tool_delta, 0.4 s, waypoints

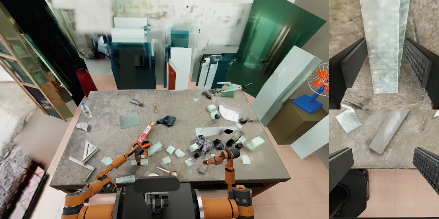R 364 1204 496, -2 97 23, 100 1 4, 73. L -227 1394 595, 0 100 0, 4 0 -100, 47. Camera 1408, 0 74 67, 100 0 0

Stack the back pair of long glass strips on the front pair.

R500500500 L500500470500500500490
